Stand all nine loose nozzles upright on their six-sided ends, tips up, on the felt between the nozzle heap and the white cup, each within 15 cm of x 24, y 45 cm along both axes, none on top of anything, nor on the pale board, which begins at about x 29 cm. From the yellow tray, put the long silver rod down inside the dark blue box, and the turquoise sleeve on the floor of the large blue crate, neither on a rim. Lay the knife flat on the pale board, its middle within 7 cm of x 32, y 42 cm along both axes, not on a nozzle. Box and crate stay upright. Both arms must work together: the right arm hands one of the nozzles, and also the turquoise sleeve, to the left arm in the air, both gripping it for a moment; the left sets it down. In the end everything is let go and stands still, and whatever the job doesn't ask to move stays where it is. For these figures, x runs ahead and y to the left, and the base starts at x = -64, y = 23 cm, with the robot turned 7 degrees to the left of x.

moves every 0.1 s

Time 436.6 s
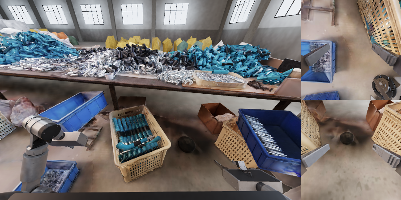C534 R598648318499564577600501500093e614625195 L398645333500596529600500501092e391629278 E500534

R500484500500500500460 L500484500500500500460 B500500502
R500462502502500500460 L498469498499500501460
R500447504502500500460 L498455499499500501460
R501443505501499501460 L498448499499499500460
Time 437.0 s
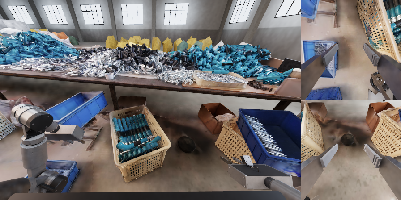C534 R598637317499565576600502500056e618630207 L398633333499596528600501501055e393622287 E500534

R501462504503500499468 L498468500500499500472
R501460504502499501481e551454517 L498466499499500501485
R499470500501501500494e541456505 L498476497e491473500
R503460504501498498500 L498466500e492466507
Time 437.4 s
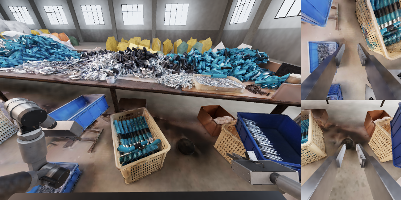C533 R601625320498565576600502501024e634621217 L400621335500596529600500501027e395613294 E500534

R498471501501500500500 L497476497
R498484500503502498500e504465476 L498491499
R499472500502500500500e511467497 L498478498
R499472500501500500500 L498479497
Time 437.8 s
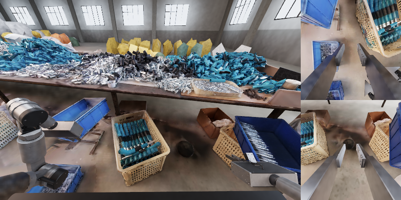C534 R600630318498565576600502500024e636623215 L400626335500596528600500500027e394616293 E500534

R499465503501499501500 L498470499e492470503
R498471501501501499500 L497478497e488474497
R499484502503502498500 L497492499
R497494499 L497501498
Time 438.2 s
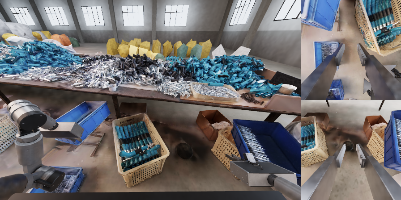C534 R601629319501564577600500499024e634622215 L400625336500596529600500500027e391615292 E500534

R499494501e501501503 L497501498
R499494502e503504507 L498501498
R499495502e502505507 L498501498
R499495502e501506507 L497501498
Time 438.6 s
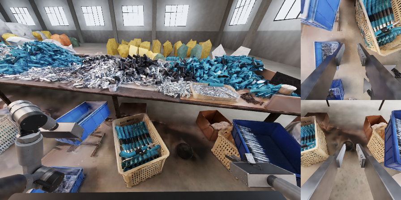C534 R600630319500564577600501499024e633622214 L400626336500596529600500500027e390616292 E500534

R499495502e501506507 L497502498
R499495502e501506507 L498502498
R499495502e501506507 L498501499
R499496502e501506507 L497501499
R499495502e501506507 L497501498
R499495502e501506506 L498502498
R499496502e501506507 L498502498
R499496502e501505506 L497502498
R499496502e501505506 L498502499
R499495502e501505506 L498502498
R499496502e501505506 L497502498
R499498501e501505506 L497502498
R499498501e501505505 L498503498
R499497501e501505506 L498502499
R499497501e501505506 L497502499
R500497501e501506506 L497502498
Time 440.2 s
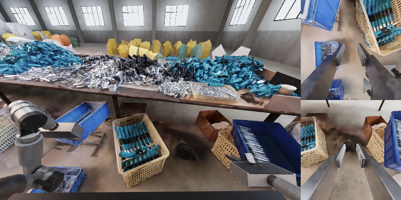C534 R600629319501564577600501499024e633622214 L400626336500596529600500500027e390616292 E500534

R500497502e501506507 L498502498
R499497501e501506507 L498502498
R499498501e501505505 L497502498
R499498501e502504506 L497502498
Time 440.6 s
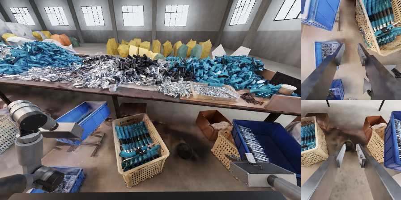C534 R600629319500564577600501499024e633622214 L400626336500596529600500500027e390616292 E500534

R496487509506499501500 L498503498
R493475517510498502500 L498503499
R490464522515497502500 L498502499
R488455526519496501500 L497502498
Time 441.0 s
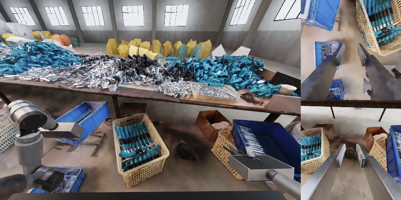C534 R597620325496553585600503503024e632623214 L400626336500596529600500500027e390616292 E500534

R488452523519497502500 L497503498
R488449521520497502500e486508501 L498503498
R488448516520496502500 L498502498
R488447512519496502500 L497502498
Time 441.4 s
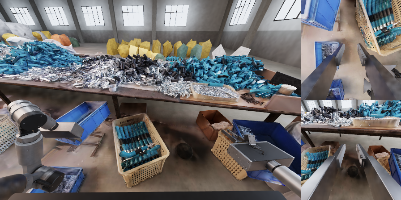C534 R591597335490524597599504510024e627625213 L400625336500596529600500500027e390616292 E500534

R488446508519496502500e493505501 L497503499
R488445505520496502500e492505500 L498503499
R489446499520496503500 L498503498
R489445496520496502500 L498502498
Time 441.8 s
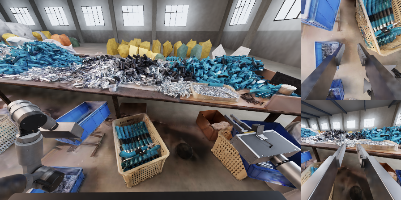C534 R587573336483495598599503517024e626626213 L400625336500596529600500500027e390616292 E500534

R491453494517497501500 L497502498
R493460492514497502500 L497503498
R496477494508498501500 L498503498
R499493498e494504500 L498503498
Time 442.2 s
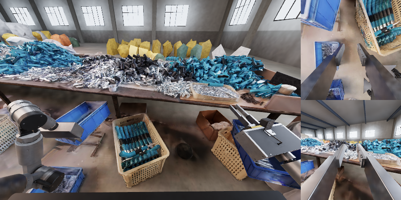C534 R584561334480480596598502521024e626626214 L400625336500596529600500500027e390616292 E500534

R499498499e492504501 L497502499
R500498499 L497502499
R500497499 L498503498
R500497499 L498503498
R500497499 L498503498
R499498499 L497502498
R499498499 L497502498
R500498499 L498502499
R500497499 L499502499
R500497499 L499502499
R500498499 L498502499
R499498499 L498502499
R499498499 L499502499
R500497499 L499502499
R500497499 L498501499
R500497499 L498501499
R500498499 L499502499
R500498498 L499502499
